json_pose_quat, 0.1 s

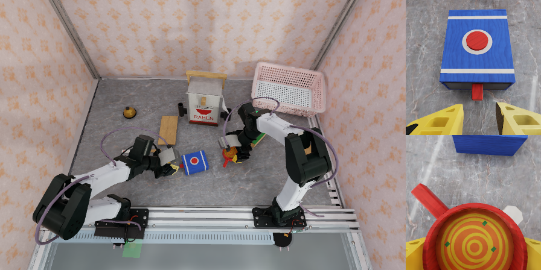R 263 -130 67, -13 45 -89, 95 32 3, 72. L 203 111 63, 23 -71 -66, -95 -31 1, 27. Camera -165 -1 939, 50 -1 -86, 0 -100 1
{"right": {"position": [0.263, -0.130, 0.067], "rotation": [0.186, -0.562, -0.792, -0.150], "gripper": 0.072}, "left": {"position": [0.203, 0.111, 0.063], "rotation": [0.243, 0.739, -0.533, 0.331], "gripper": 0.027}}

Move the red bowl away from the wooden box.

{"right": {"position": [0.252, -0.128, 0.075], "rotation": [0.217, -0.544, -0.797, -0.146], "gripper": 0.030}, "left": {"gripper": 0.028}}
